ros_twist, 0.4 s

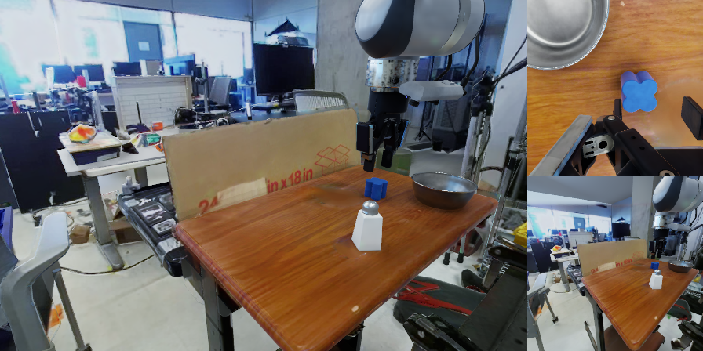R 587 -121 75, 1 3 -100, 6 100 3, 59. Camera 260 419 263, 76 -55 -34, -59 -81 -1

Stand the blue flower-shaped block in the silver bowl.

twist: {linear: {x: 0.000, y: -0.001, z: 0.000}, angular: {x: 0.00, y: 0.00, z: 0.01}}
gripper: {position: 0.060}
